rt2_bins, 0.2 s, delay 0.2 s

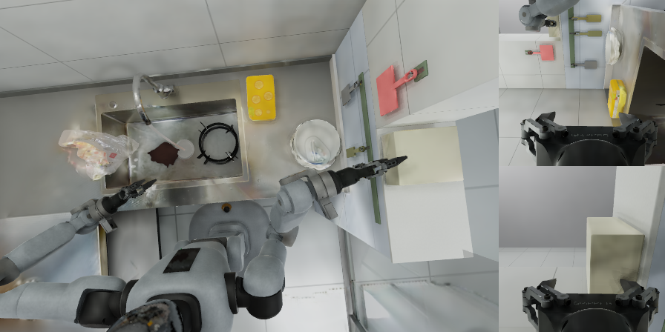R 320 -613 453, 26 -96 0, 1 1 -100, 101. L 332 168 212, 44 -90 0, 0 0 -100, 102. Camera 301 -244 1191, 5 4 -100, -9 -99 -5

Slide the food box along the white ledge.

0 128 125 128 128 128 128 0 128 128 128 128 128 128 1
